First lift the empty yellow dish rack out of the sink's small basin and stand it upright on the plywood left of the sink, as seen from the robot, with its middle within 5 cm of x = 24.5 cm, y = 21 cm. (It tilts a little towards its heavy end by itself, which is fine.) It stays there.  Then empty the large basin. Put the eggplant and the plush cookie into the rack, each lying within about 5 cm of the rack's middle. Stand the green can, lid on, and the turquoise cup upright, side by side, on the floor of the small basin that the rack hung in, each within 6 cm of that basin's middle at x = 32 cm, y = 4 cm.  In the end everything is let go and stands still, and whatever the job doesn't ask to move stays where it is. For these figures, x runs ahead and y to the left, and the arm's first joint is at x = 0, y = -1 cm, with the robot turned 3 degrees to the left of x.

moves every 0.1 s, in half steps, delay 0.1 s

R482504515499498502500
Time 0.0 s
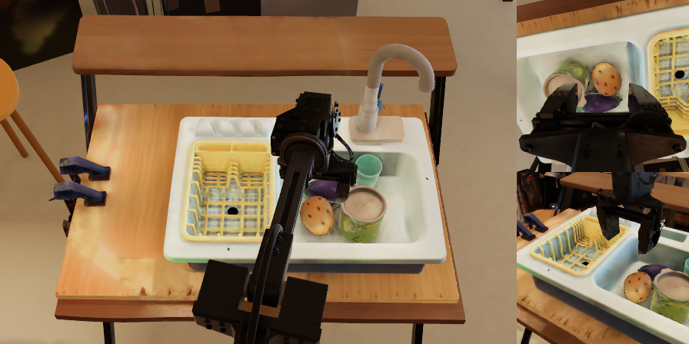C553 R517674374508600505402507521051

R461508532501494503500
R434516553500490504485
R409524571496486507485
R400530575493480507491
R401532573495480509500
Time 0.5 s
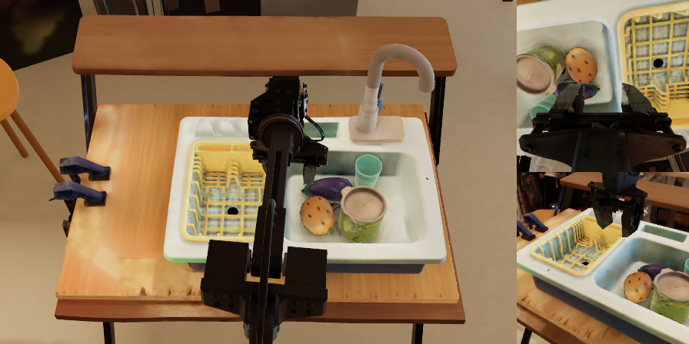C553 R506676384506600505401505515037

R409546564496486507500
R415558558496488507500
R443562535497492505500
R468560518
R485534505
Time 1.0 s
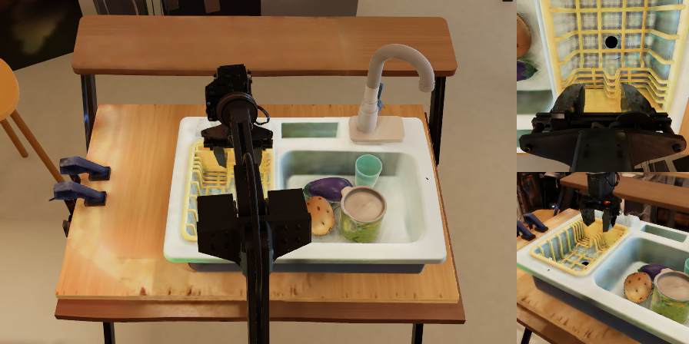C553 R490687397501600503400501506036

R490514501
R489508498
R489508498
R489508498
R489506498
R491506499
R496504500
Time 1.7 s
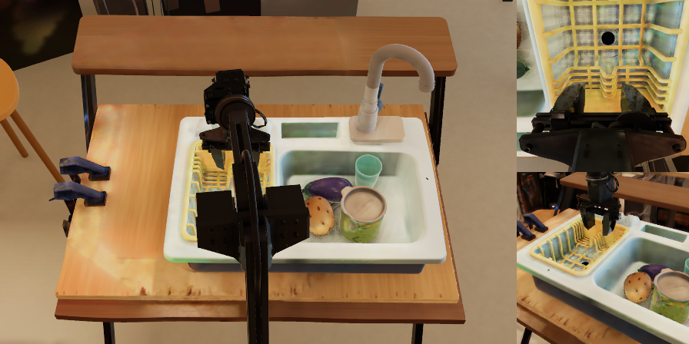C553 R489689398501600503400501506036

hold
hold
hold
R504516500
R509534501
R507536500
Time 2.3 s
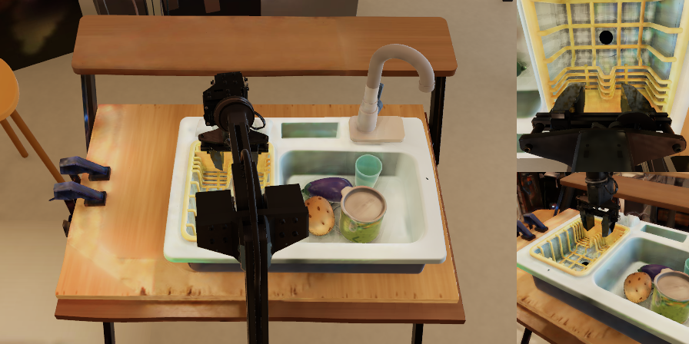C553 R488691398500600504400500505036

R506528499
R506512499500500500464
R506504499500502500464
R506500501500502500479
R507500500501500498485
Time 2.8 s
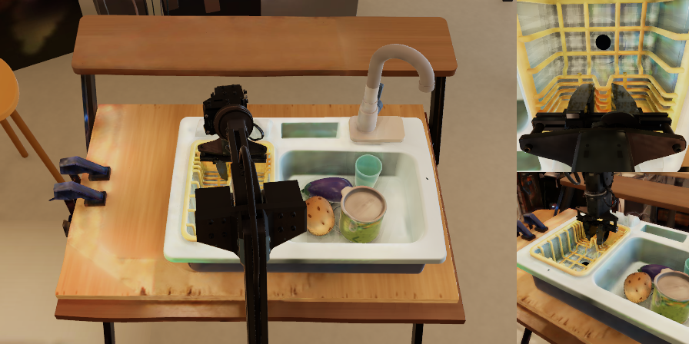C553 R488696398499600503400499505016

R507500500501500498485
R506498501500500500485
R504500500
R504500500
R504500500
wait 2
R502474501
R504448500
R495410497
R490380494
R455380482
R422396471
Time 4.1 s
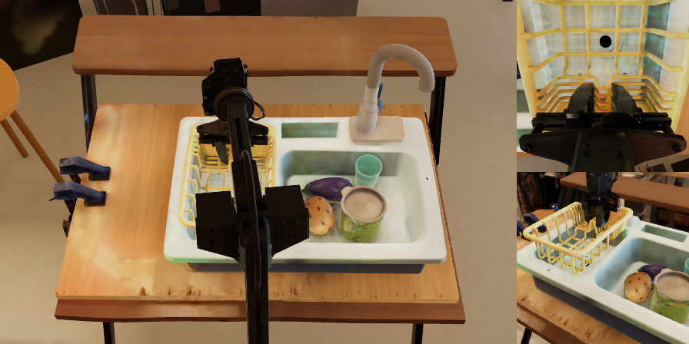C553 R488683396500600499400500507016

R386436460506494501490
R368466454506492501490
R368494447504492500490
R370512444503492499490
R388546450502492501490
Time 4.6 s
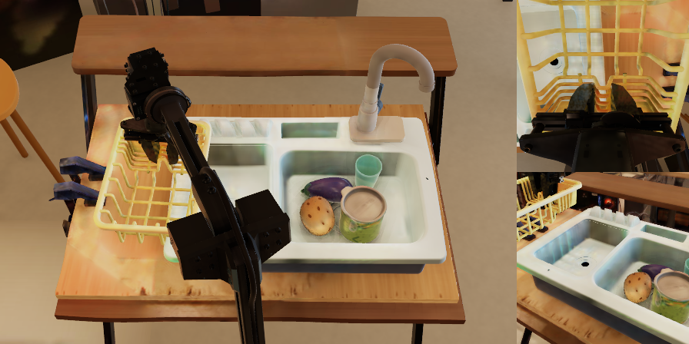C553 R462673387500600501400500510016

R406580458502492501490
R445604471
R472622480497494498490
R488602488495496497490
R495576492
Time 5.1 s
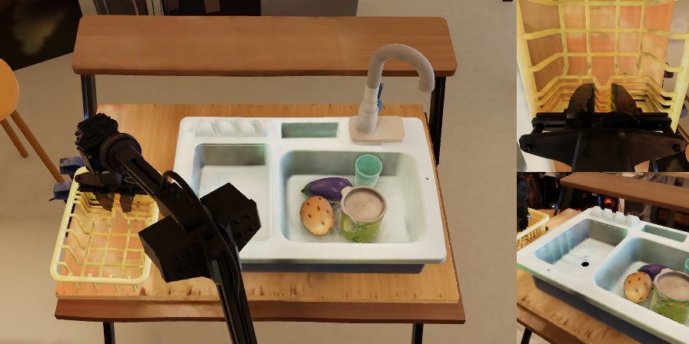C553 R446692382498600504400498507016

R494546494
R494526494
R493510496500500500521
R493502496502500501521
R493500496500498500516
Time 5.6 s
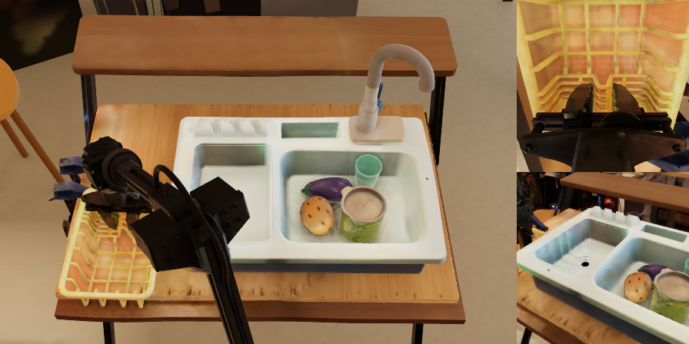C553 R446704381499600502400499507019

R495500497
R495500497
R495500497
R493500496
R495498497
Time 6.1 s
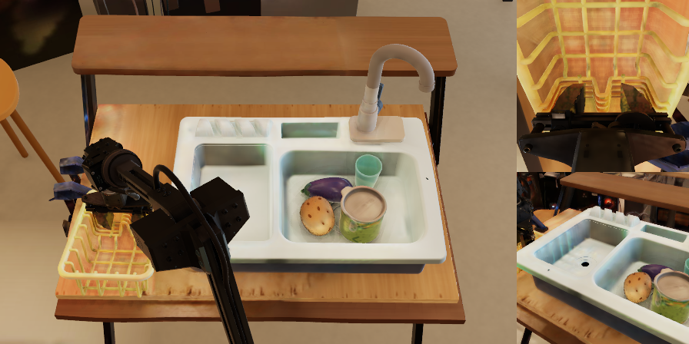C553 R446704381499600503400499507035

R496498500
hold
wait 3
R501476498
R501452498
R516420501
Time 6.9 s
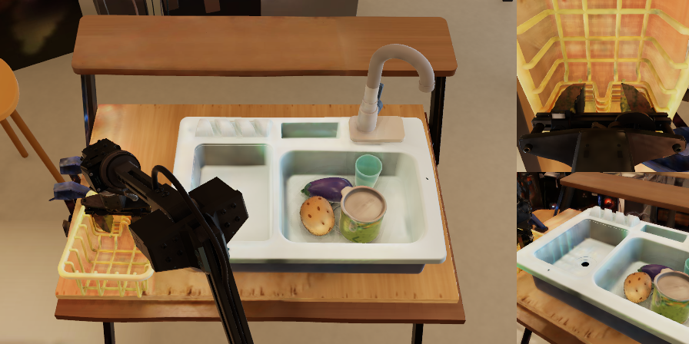C553 R446704379501600500400501506035

R527392505505500503500
R563396508507496504485
R595416509506490506485
R626450509505492503491
R636478504502494501500
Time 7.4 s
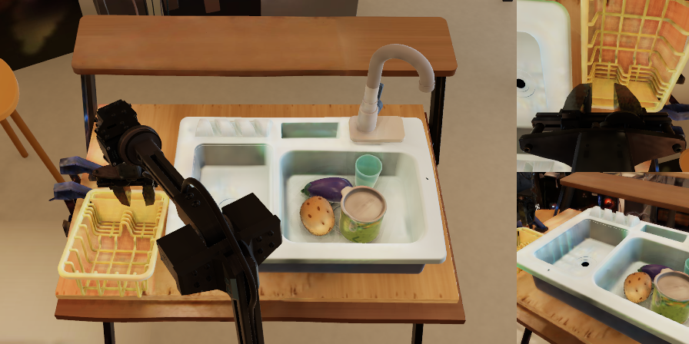C553 R458684379500600502400500496021

R635490498502494501500
R637490500502496501500
R638490498502496501500
R635492498502496501500
R633494497502498501500
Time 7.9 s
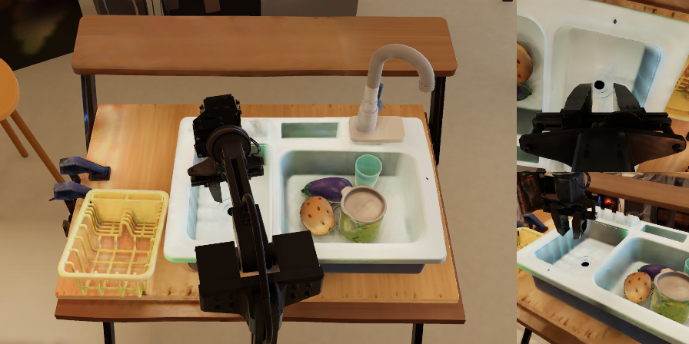C553 R490683379501600500402501482021

R628494494502498501500
R616496494502496501500
R602496495502496501500
R594504497502498501500
R593508501504500500500
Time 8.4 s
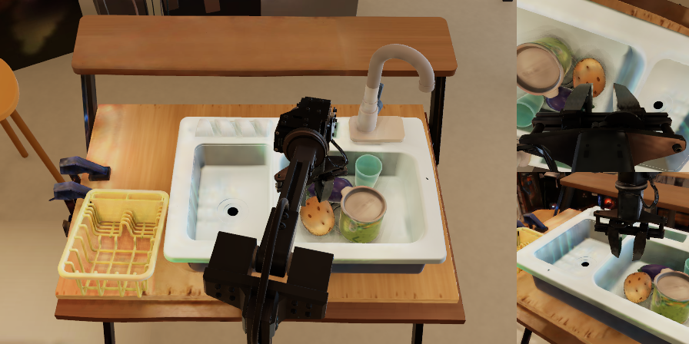C553 R517682377501600500404501472021

R567526499
R542540497502506501500
R519524500
R509512496
R505504496
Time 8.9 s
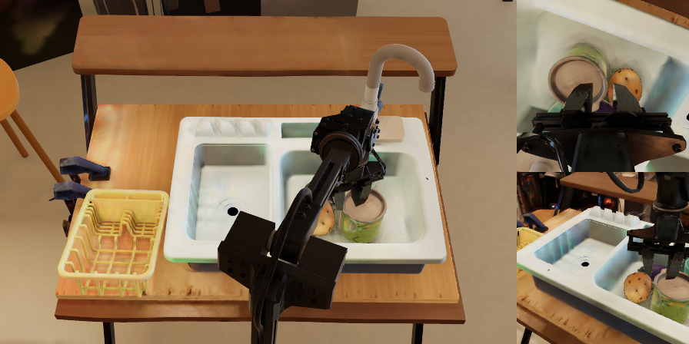C553 R528687378502600503404502471021

R506502494
R505502496
R505502496
R505500496
hold
hold
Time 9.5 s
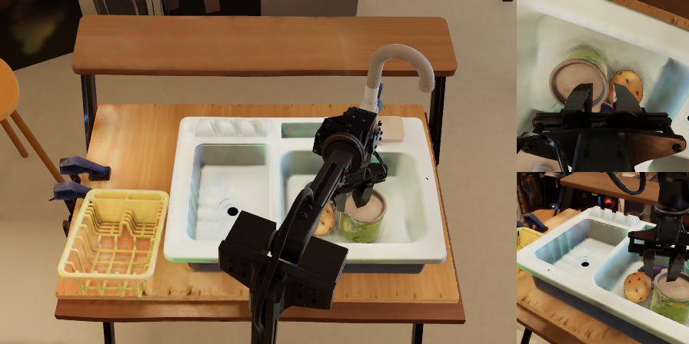C553 R529687378501600502404502472021

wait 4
R499514502
R498530499
R499530497
R498526499
R500514500498500499479
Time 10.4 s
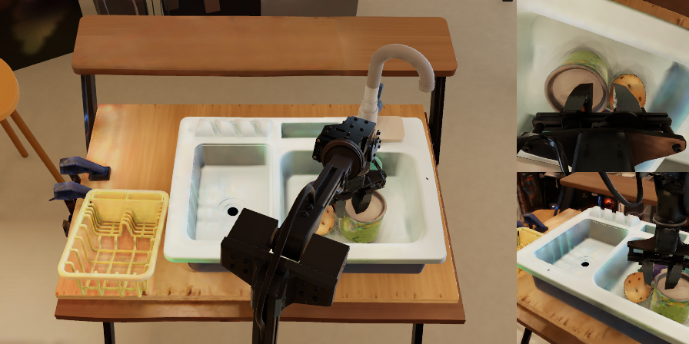C553 R529691378501600503404502472021

R498508499497500501479
R499504502500500500492
R500502500500500500492
R498504499497500501492
R498504499
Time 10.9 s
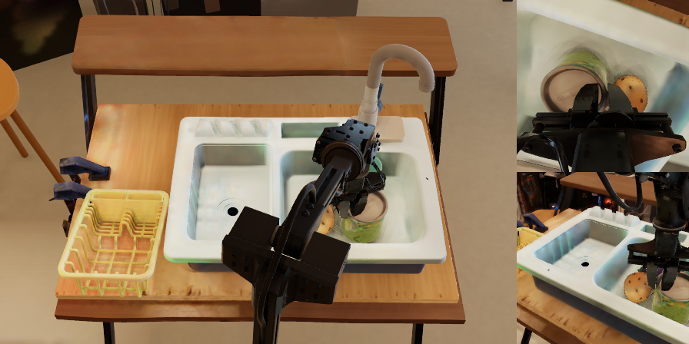C553 R529692378501600503404502472009

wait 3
R499476502
R497448501
R478414501
R463384507507500497492
R425390510510498495492
R389412509511496497492
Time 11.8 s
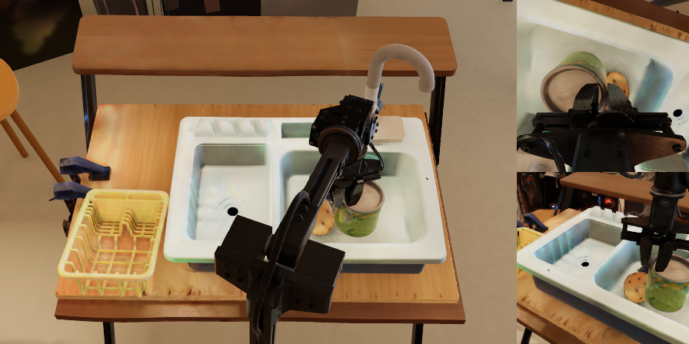C553 R524680376499600497403498476009

R373448504508492498492
R373466504508492498492
R385476500506492499492
R398484498504492498492
R405494498504494500492
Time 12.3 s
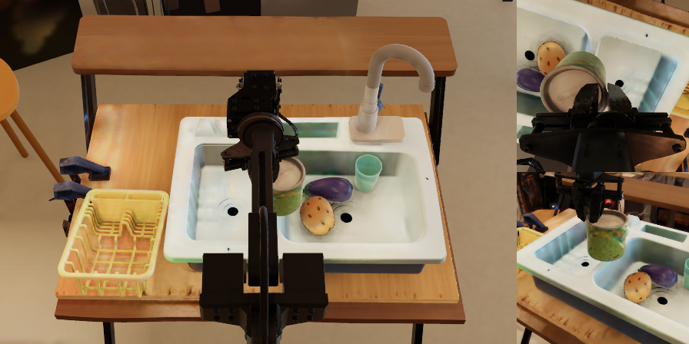C553 R496672377500600499403499476009

R408504497504494500492
R439544500504494500492
R469580500504494500492
R491590495
R497576493
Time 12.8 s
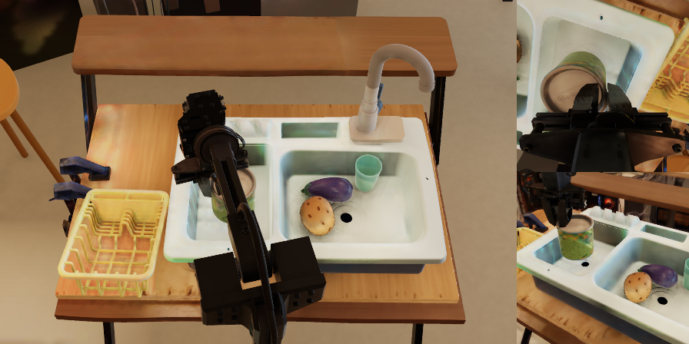C553 R481681378499600503404500473009

R497544498
R498526499
R496510500500498500514
R498500499501500498513
R498496499503500499509
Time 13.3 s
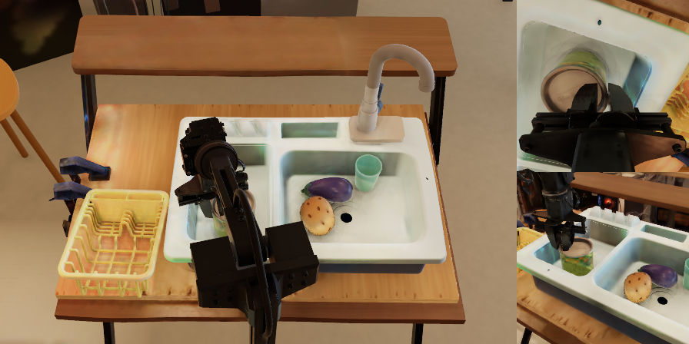C553 R481691378499600502404500473015

R497496501
R497496501
R497496501
R497496501
hold
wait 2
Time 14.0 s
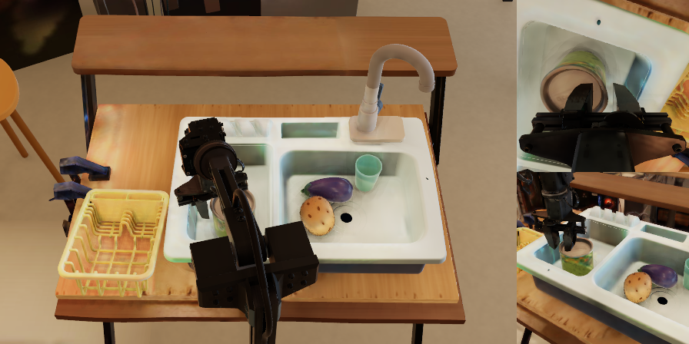C553 R481691378500600502404500473020

hold
R511476502
R519452507
R557452521500508500531
R590452541506514501531
R618472545502524501518
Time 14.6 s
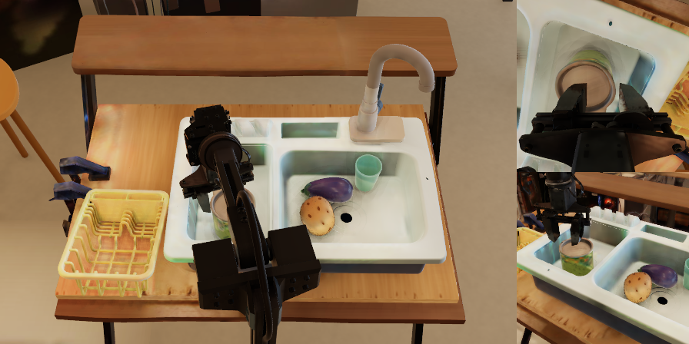C553 R483687378500600500404500471033

R624488546502526501500
R632496549502526501500
R638504550497526501500
R630504545499526502500
R615508538499524502500
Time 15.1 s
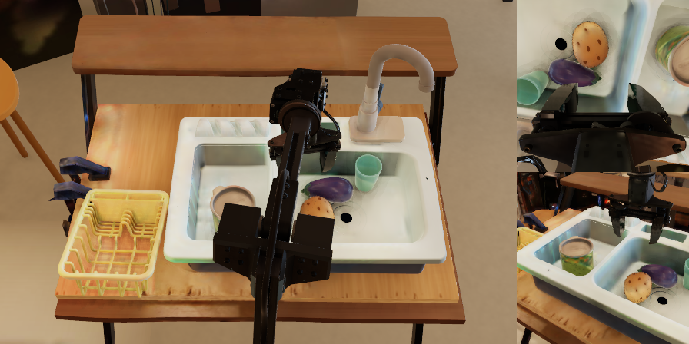C553 R513682390502600503401502488050

R604514533499520502500
R601520534499518502500
R575534523499512502500
R549548512499506502500
R523532505
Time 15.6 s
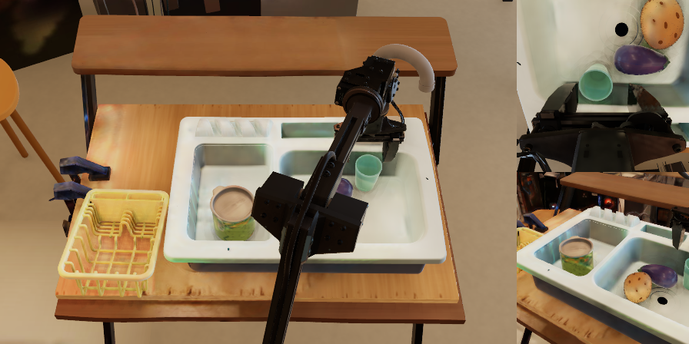C553 R537685398502600502400502503050

R512510503
R511498502
R509498501
R509498501
R509498501
R509498501
R506498501
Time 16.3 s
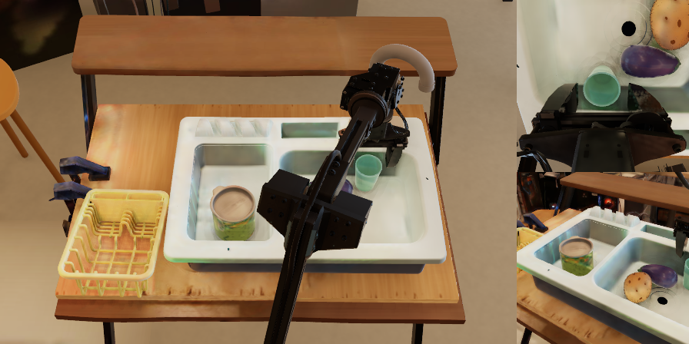C553 R539689399501600501400501503050

hold
hold
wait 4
R498518496
R498540492
R497538493
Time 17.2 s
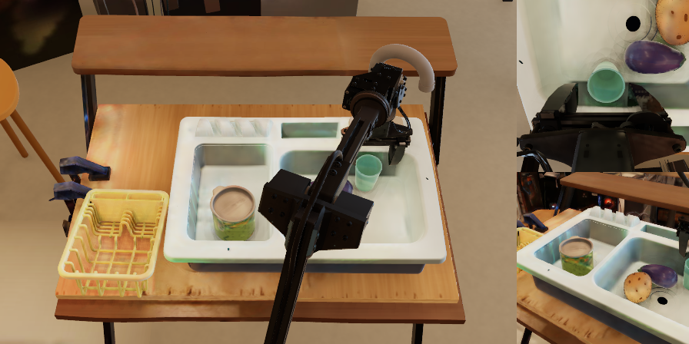C553 R540690400503600504400502503050

R496534491
R496520495496500502480
R496510495496500502480
R497506493497500501489
R499506494499500502492
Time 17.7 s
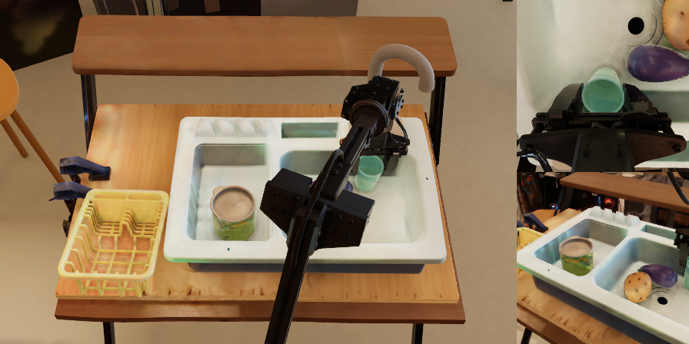C553 R540695400502600503400502503039

R498506496499500502492
R497506493497502501492
R499504494
R498504496
R498504496
R499502497
hold
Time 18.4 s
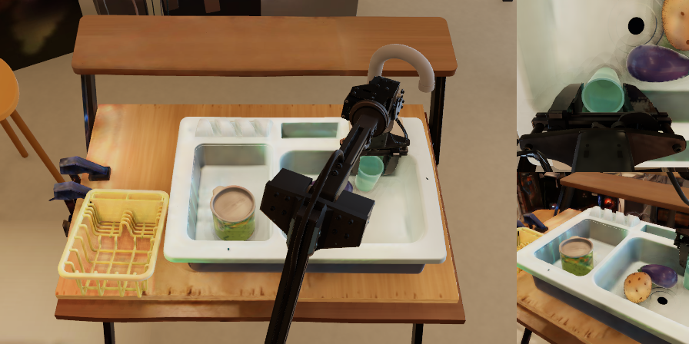C553 R540695399502600504400502503039

R498504499
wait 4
R497476501
R498454499
R484420499
R471388508507498497490
R439384514512498496490
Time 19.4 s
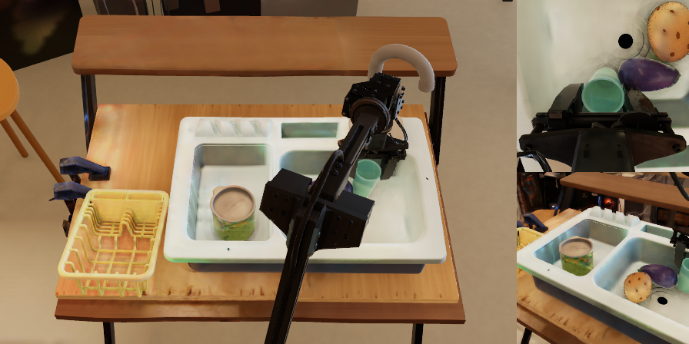C553 R538691396498600495400498505039

R407396513512496496490
R378426512509492496490
R368450508508492498490
R369464504508492498490
R369476499506494499490
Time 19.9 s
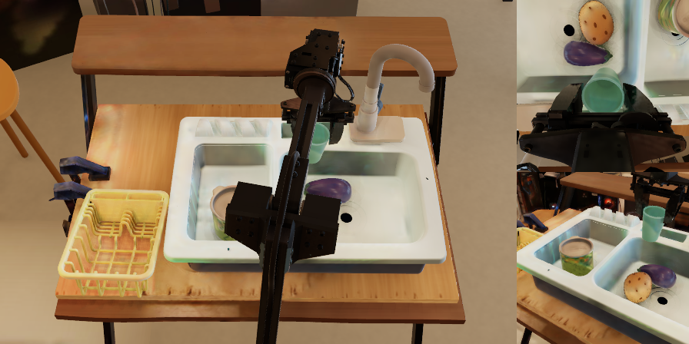C553 R515674398500600500400500507039

R379506498506494499490
R388532499506492499490
R423562499504492500490
R452582501504494500490
R479574499
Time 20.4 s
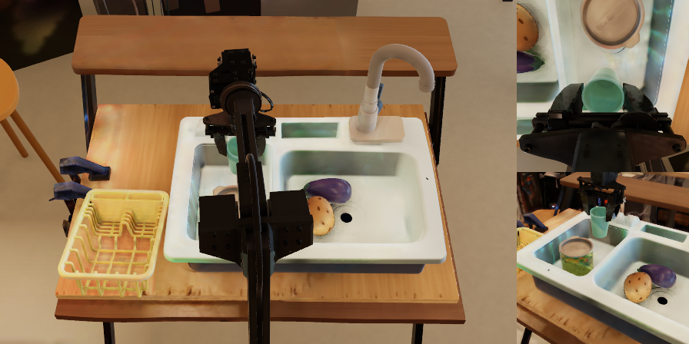C553 R490683397500600502400499505039

R490560501
R491534504
R492518505
R494504506504498500514
R491502506504498500513
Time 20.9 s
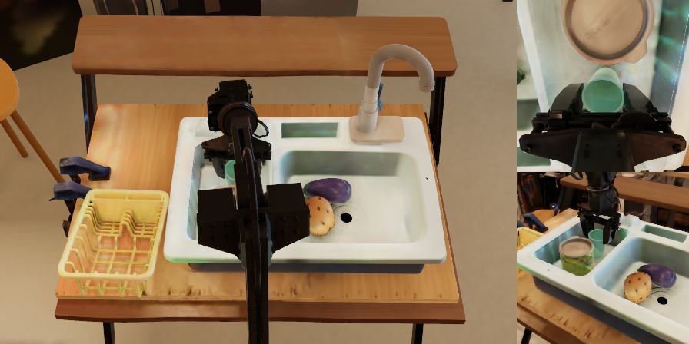C553 R489694397500600502400500505041

R492502502501498498509
R492496505
R491492506
R493490507
R494494506
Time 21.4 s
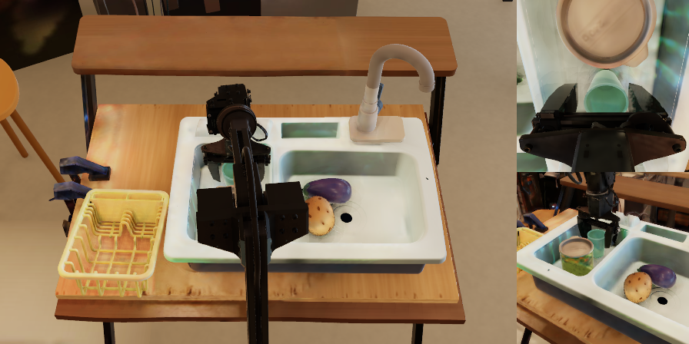C553 R489696397500600501400500505051

R497494505
R500496504
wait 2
R502474501
R503452499
R525424497
R549408493
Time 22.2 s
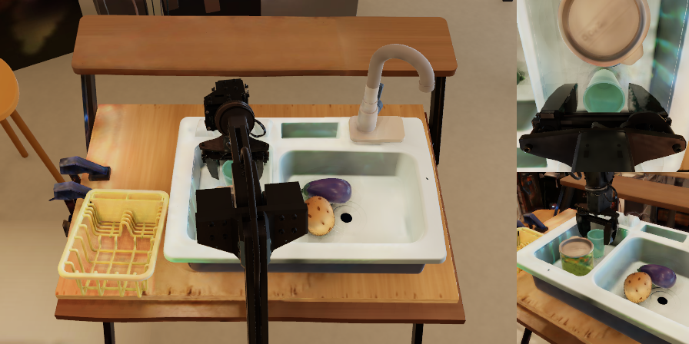C553 R489692396501600499400501504051

R550428495509526505500
R551462496510554506500
R549484493507562507500
R548488490508562510500
R558494486508562510500
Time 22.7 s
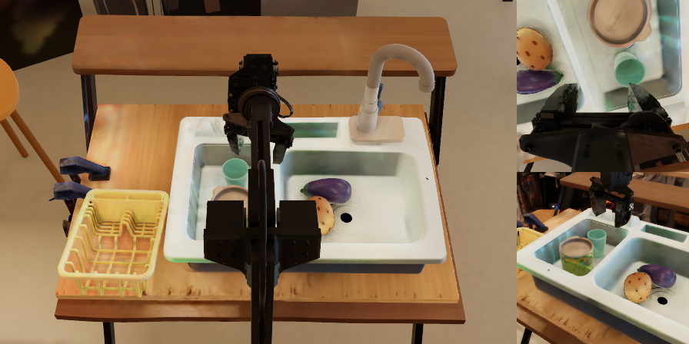C553 R498680396498600505406497535051

R568500485506564509500
R572504483506564509500
R572506483506564509500
R563508485506564509500
R556510485506562509500
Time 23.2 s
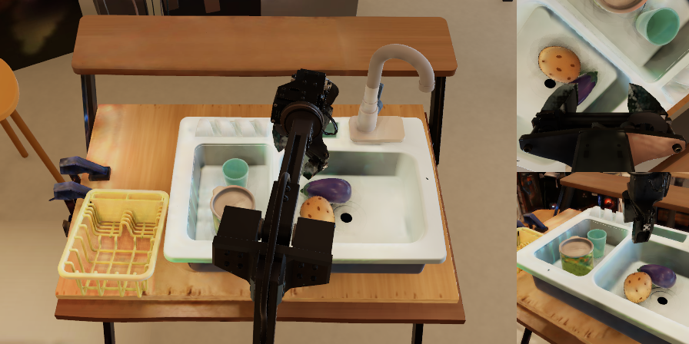C553 R514681393496599513440487579051

R548510487506560509500
R543512487506560509500
R553534490504540505500
R564556492502522504500
R545564495498512503500
